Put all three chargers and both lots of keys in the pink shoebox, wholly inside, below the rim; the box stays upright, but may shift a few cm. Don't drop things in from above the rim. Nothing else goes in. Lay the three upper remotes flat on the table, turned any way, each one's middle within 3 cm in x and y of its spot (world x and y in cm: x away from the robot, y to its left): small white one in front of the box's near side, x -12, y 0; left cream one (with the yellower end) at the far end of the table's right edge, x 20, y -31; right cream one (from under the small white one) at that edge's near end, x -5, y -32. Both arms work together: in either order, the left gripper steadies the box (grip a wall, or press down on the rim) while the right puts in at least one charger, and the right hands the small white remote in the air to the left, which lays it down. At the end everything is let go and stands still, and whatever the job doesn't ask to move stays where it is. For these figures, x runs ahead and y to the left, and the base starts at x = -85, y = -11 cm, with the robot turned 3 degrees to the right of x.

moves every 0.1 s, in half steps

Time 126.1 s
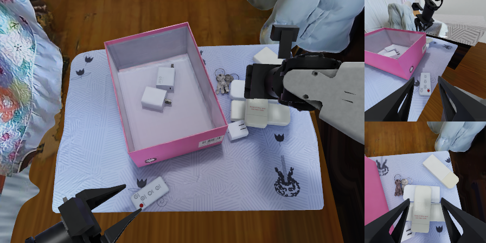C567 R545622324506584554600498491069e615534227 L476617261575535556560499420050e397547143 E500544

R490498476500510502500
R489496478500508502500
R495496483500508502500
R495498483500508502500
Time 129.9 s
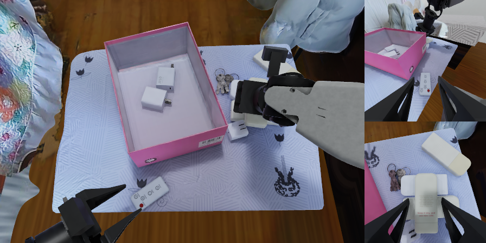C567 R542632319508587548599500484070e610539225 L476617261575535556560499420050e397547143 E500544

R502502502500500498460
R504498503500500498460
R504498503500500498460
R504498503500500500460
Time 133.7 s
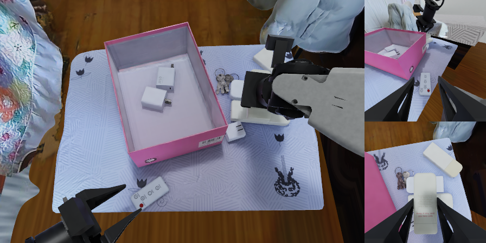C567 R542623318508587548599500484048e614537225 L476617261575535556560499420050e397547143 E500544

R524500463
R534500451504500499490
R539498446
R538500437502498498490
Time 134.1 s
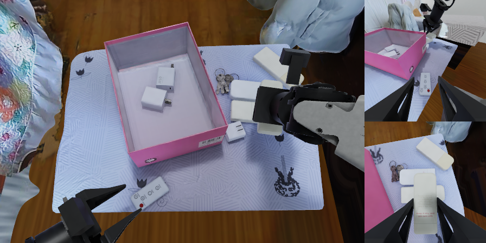C567 R547623309508586550599500484048e621534220 L476617261575535556560499420050e397547143 E500544

R541502436
R542500438
R540500440
R540506442
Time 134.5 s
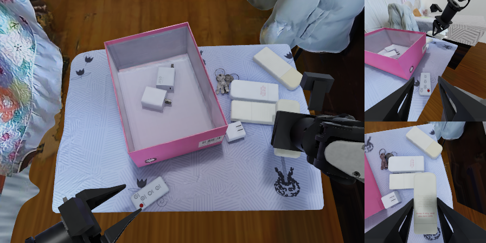C567 R554623299508586551599500484048e629531214 L476617261575535556560499420050e397547143 E500544

R536512443498498500490
R531522448496498501490
R525524459
R517520472498500500490
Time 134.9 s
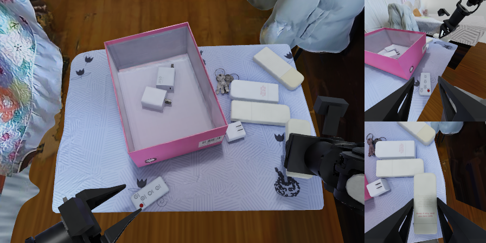C567 R560627289507587549599500485048e634528208 L476617261575535556560499420050e397547143 E500544

R513518482498500500490
R508518489
R509518491498500500490
R505514493
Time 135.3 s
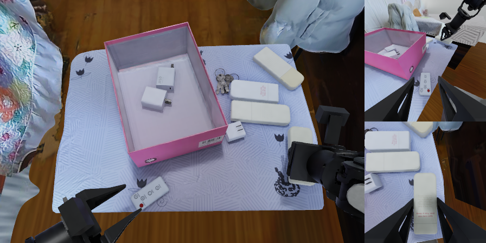C567 R562631286508587548599499485048e634528207 L476617261575535556560499420050e397547143 E500544

R503508494
R501508496
R501512496
R499514496
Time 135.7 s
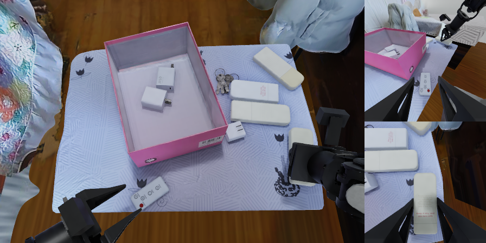C567 R563633286508588548599499485048e634529207 L476617261575535556560499420050e397547143 E500544

R497508495
R496506497
R498504500
R498502500500498502515
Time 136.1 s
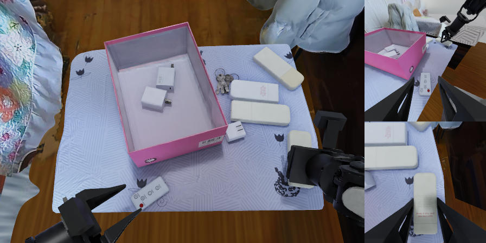C567 R563635285508588547599499485048e634529207 L476617261575535556560499420050e397547143 E500544

R498498500500498502515
R500498500500500500514
hold
hold
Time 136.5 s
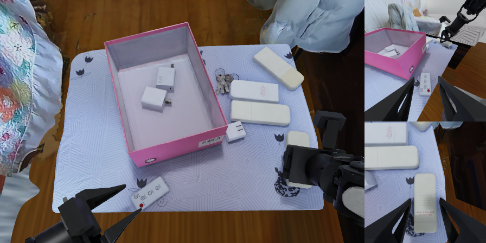C567 R562635285507588547599500486062e634529207 L476617261575535556560499420050e397547143 E500544

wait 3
R500492498
R500484498
R498474500500496500500
R492466501500492502500
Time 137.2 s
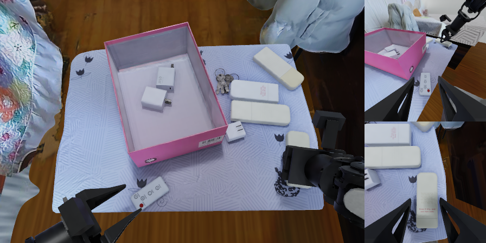C567 R561634285506588547599500487062e634529207 L476617261575535556560499420050e397547143 E500544

R493466505500486500500
R489466508502478500500
R481472515504470503500
R478484511502466502500
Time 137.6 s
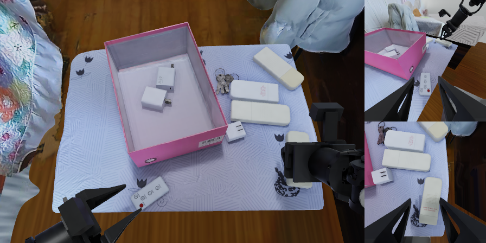C567 R558628286497587548600501505062e637525209 L476617261575535556560499420050e397547143 E500544

R480490513502464500500
R477490515502464500500
R481490517502464500500
R481490517502464500500
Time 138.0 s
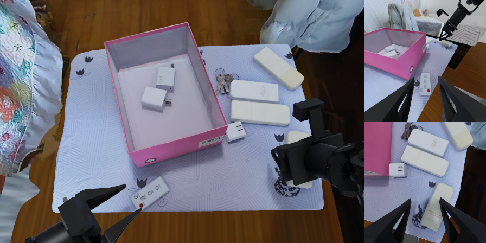C567 R552627288483587546595502532062e638522212 L476617261575535556560499420050e397547143 E500544

R483490518502464500500
R481490517502464500500
R481490519502464500500e498492514
R481490519502464500500e496494514
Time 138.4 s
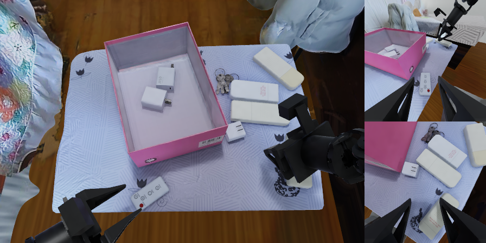C567 R548627289471587541584502554062e638520215 L476617261575535556560499420050e397547143 E500544

R479492515502464500500
R478492513502464500500
R475490516502464500500
R474488520502464500500
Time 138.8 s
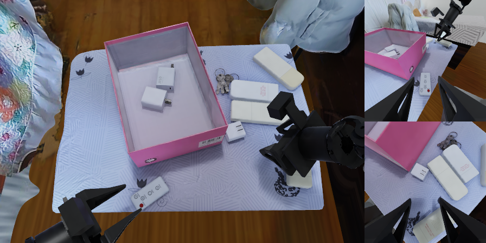C567 R544626291460586531564502577062e637519220 L476617261575535556560499420050e397547143 E500544

R472488520502464502500
R474488520504464503500
R474490520504464503500
R473490518502464500500
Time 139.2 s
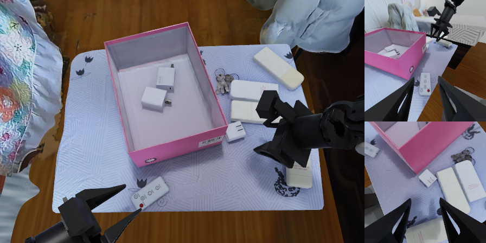C567 R539626293452586520541502591062e634517226 L476617261575535556560499420050e397547143 E500544

R471488520502464500500
R468486521504462503500
R470486522504462503495e473502530
R472488520502464502495e471504528
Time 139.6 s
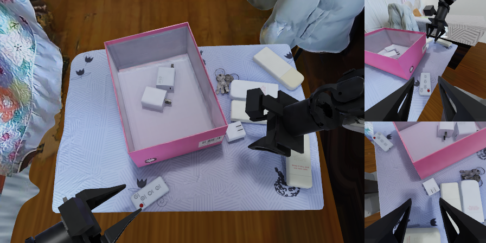C567 R534625295448585506515502599059e629517233 L476617261575535556560499420050e397547143 E500544

R469492513502466502500
R471492514502464502500
R478492511502478502500
R481490515502482500500
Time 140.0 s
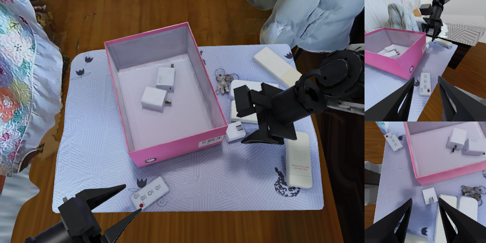C567 R529625297446584496494501600057e624518238 L476617261575535556560499420050e397547143 E500544

R485494506502478500500
R487494508502478500500
R487492508500488502500
R485492508500486502500
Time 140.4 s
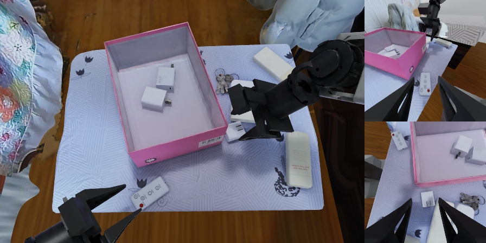C567 R527624298447584490482500598057e621518241 L476617261575535556560499420050e397547143 E500544

R487496504500480500500
R489496506502484500500
R487490508502490502500
R491492503500490500500
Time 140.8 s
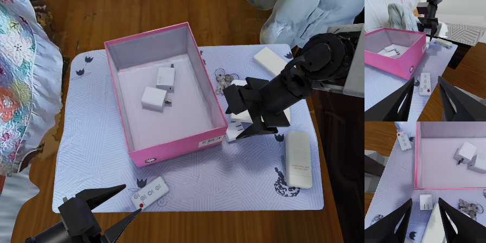C567 R525624299447584485473500596057e618518244 L476617261575535556560499420050e397547143 E500544

R498496502
R498496502
R498496500
hold
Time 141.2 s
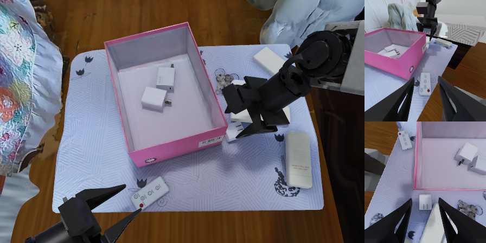C567 R525624299448584484470500595057e617518245 L476617261575535556560499420050e397547143 E500544

hold
R498496500
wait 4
R500506500500500502500
R500514500
R500530498497502506500
R497542495497500508500
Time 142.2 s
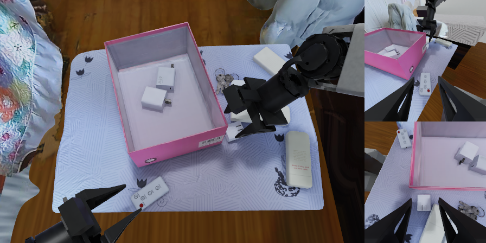C567 R525627300446583483469499595057e615520245 L476617261575535556560499420050e397547143 E500544

R497542493497502506500
R495534493
R496518497
R496510499
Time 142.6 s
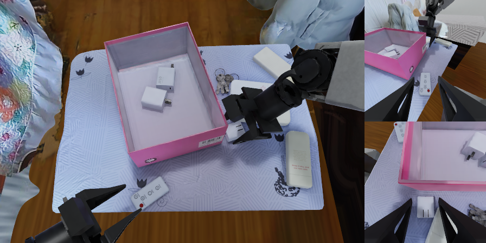C567 R525634299445582483470500595057e612523244 L476617261575535556560499420050e397547143 E500544

R498502500500500502460e495508491
R500500500500500502460e497506491
R501502494498500500460
R501502496498500500465
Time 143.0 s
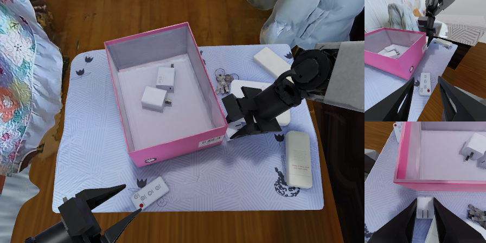C567 R524634300444581483470499595035e611524243 L476617261575535556560499420050e397547143 E500544

R501500496500500500465
R500500498500502500466
R503482496
R500466498
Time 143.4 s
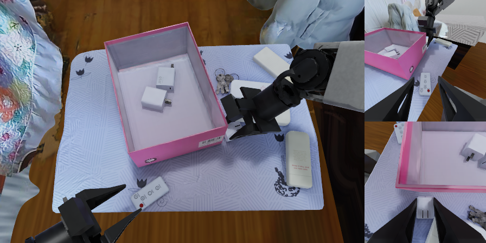C567 R523633299444581482469500595035e612524243 L476617261575535556560499420050e397547143 E500544

R498444498
R505432505
R505432509
R504442511
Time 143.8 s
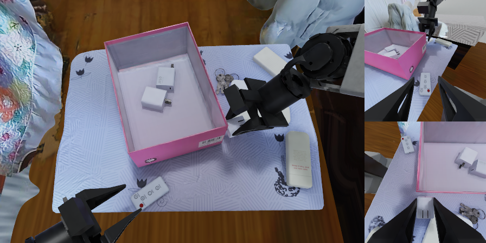C567 R524623299444581482469500595035e617519243 L476617261575535556560499420050e397547143 E500544

R503468505
R500486498
R500494498
R500496498
R498494498
R498494498
R498496498
R500496498
R500496498
R500496500
R498496500
R500496498
R500496498
R500496498
R500496500
R500496500
R500496500
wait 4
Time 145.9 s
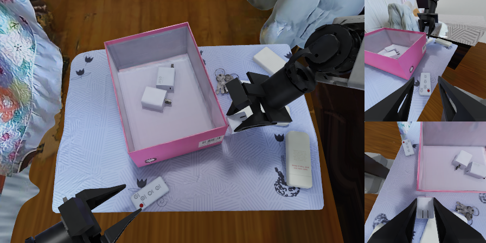C567 R524620299444581482470500595035e619518243 L476617261575535556560499420050e397547143 E500544

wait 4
R500490500
R500482500
R500466500499500504490
R500454502
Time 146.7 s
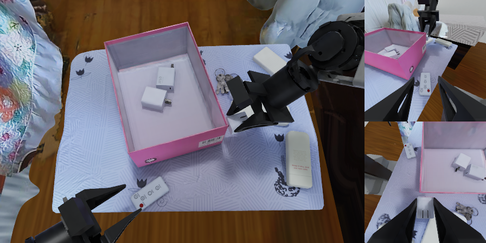C567 R524616298443580482470500595035e621516243 L476617261575535556560499420050e397547143 E500544

R501440506499500506490
R501430506499500506490
R491436507499500506490
R481446505
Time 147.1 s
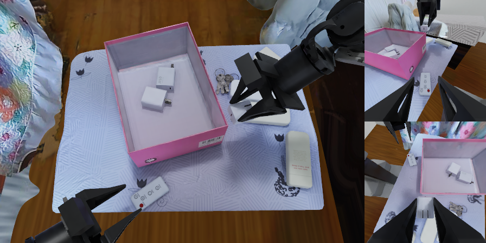C567 R523605299440578481471500596035e624513242 L476617261575535556560499420050e397547143 E500544

R463464506
R445474503499498504490
R429484503e463522514
R423492502500500502490e455528515
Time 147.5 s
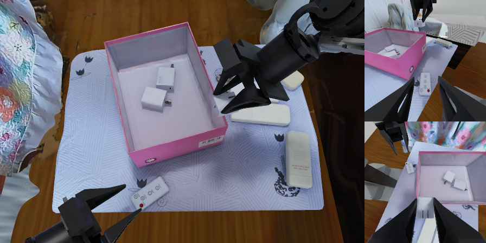C567 R515600300439577481471500596035e622513244 L476617261575535556560499420050e397547143 E500544

R423506500500500498490
R430516497
R433526499501500494490
R434528506503500494490
